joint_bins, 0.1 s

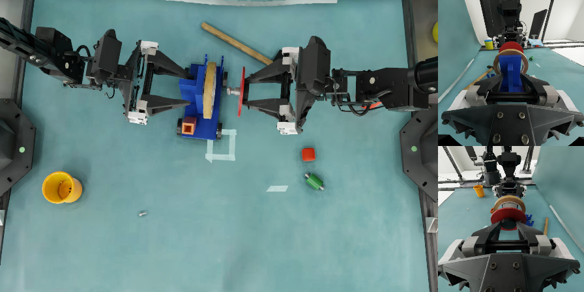R joints -20 7 56 -20 -45 9, 95 -55 106, 8 94 -33, 100 -9 0, 37. L joints 34 23 55 42 -75 -8, 106 68 88, -12 -99 -11, -99 12 -1, 44. Camera -151 8 782, 21 -1 -98, 1 -100 1

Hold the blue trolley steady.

128 129 127 128 128 128 0 128 128 127 128 128 128 174
